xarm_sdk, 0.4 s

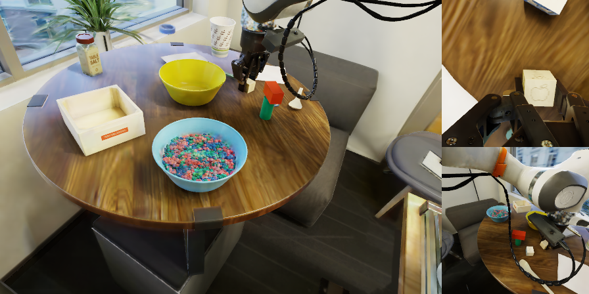R 683 -143 14, -1 -1 -100, 23 97 -1, 37. Camera 412 518 396, 33 -67 -67, -85 -52 10
arm.set_servo_cartesian([683.2, -143.3, 14.2, -179.6, -0.3, 166.6])
arm.set_gripper_position(363)

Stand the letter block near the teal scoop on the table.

arm.set_servo_cartesian([679.5, -141.6, 16.1, -179.9, -0.2, 167.4])
arm.set_gripper_position(0)
